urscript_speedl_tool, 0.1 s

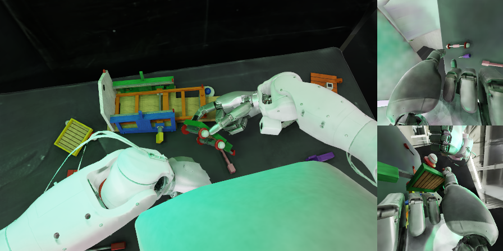R 44 649 283, -67 2 -75, 49 -74 -46, 68, tips -55 -58 201, -57 -145 201, -25 -78 97, -5 -81 92, 14 -86 82. L 27 663 92, 16 91 -38, 66 19 73, 30, tips -47 75 196, -47 115 196, -27 76 99, -5 78 94, 13 84 84. Camera 799, 0 91 42, 100 0 0

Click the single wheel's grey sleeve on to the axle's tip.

speedl(in_tool([0.000, 0.000, 0.000, 0.00, 0.00, 0.00]), a=5) # right
rq_move(108) # right
set_thumb([0.000, 0.000, 0.000]) # right
set_index([0.000, 0.000, 0.000]) # right
set_middle([0.000, 0.000, 0.000]) # right
set_ring([0.000, 0.000, 0.000]) # right
set_little([0.000, 0.000, 0.000]) # right
speedl(in_tool([-0.021, 0.030, 0.048, 0.05, 0.47, 0.25]), a=5) # left
rq_move(177) # left
set_thumb([0.000, 0.000, 0.000]) # left
set_index([0.000, 0.000, 0.000]) # left
set_middle([0.000, 0.000, 0.000]) # left
set_ring([0.000, 0.000, 0.000]) # left
set_little([0.000, 0.000, 0.000]) # left
